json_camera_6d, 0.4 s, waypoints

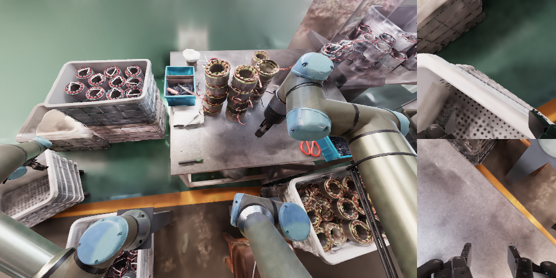R 226 -35 597, -5 42 91, -65 68 -35, 48. L -1116 170 931, -20 32 92, 87 50 2, 87. Camera 1496, 5 -43 -90
{"right": {"position": [0.226, -0.035, 0.597], "rotation": [0.759, 0.604, -0.243, -0.649, 0.676, -0.349], "gripper": 0.048}, "left": {"position": [-1.116, 0.170, 0.931], "rotation": [0.455, -0.804, 0.383, 0.867, 0.499, 0.017], "gripper": 0.087}}

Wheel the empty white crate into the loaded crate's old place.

{"right": {"position": [0.226, -0.034, 0.597], "rotation": [0.759, 0.604, -0.244, -0.649, 0.676, -0.349], "gripper": 0.049}, "left": {"position": [-1.199, 0.115, 0.911], "rotation": [0.821, -0.433, 0.371, 0.508, 0.852, -0.130], "gripper": 0.088}}
